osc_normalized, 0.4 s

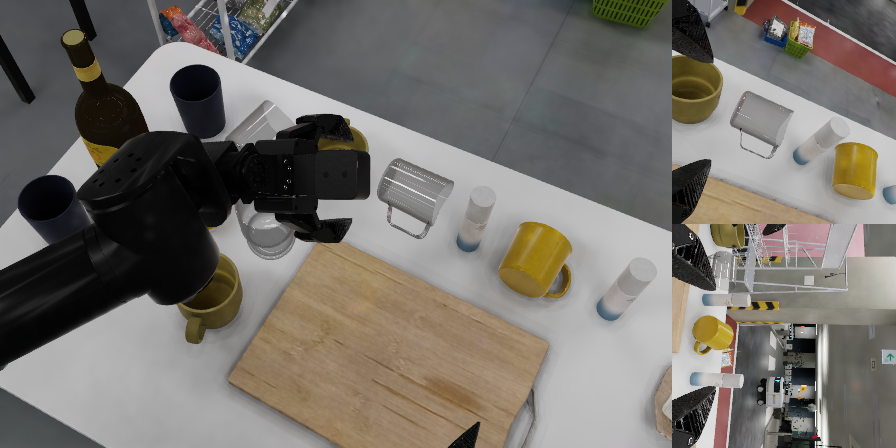R 416 -104 162, 99 16 5, 16 -99 3, 92. L 624 193 117, 65 -28 -71, -75 -38 -54, 92. Camera 183 -15 837, 45 24 -86, 47 -88 0

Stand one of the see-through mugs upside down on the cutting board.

[0.000, 0.000, 0.000, 0.000, 0.000, 0.000, -1.00, 0.133, -0.056, -0.059, 0.295, 0.123, -0.209, -1.00]
